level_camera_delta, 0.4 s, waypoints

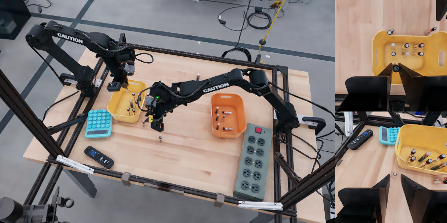R -89 918 587, -67 75 2, 3 0 100, 24. L -193 886 741, 26 96 -5, -21 1 -98, 13. Camera 993, 0 83 56, 100 0 0

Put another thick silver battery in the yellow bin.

R494512501500500501501 L498517499500498500487
